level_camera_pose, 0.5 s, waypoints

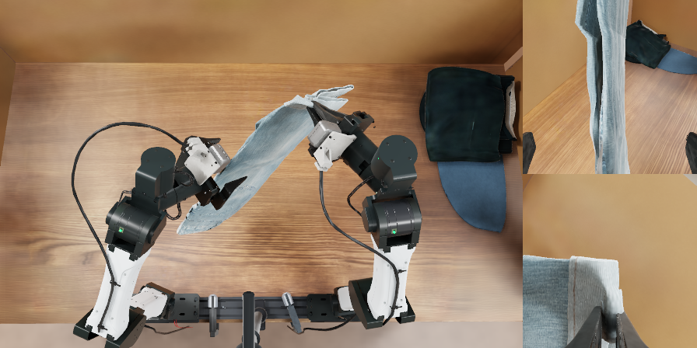R 106 772 339, -64 9 77, 52 -69 51, 10. L -52 903 280, 74 42 53, 57 2 -82, 93. Camera 1388, 1 96 27, 100 -1 0
R526693335436509577552431551010 L487726320574542553557502418093

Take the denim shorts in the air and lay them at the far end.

R526693335436509577552431551000 L493734327572547552559499419093
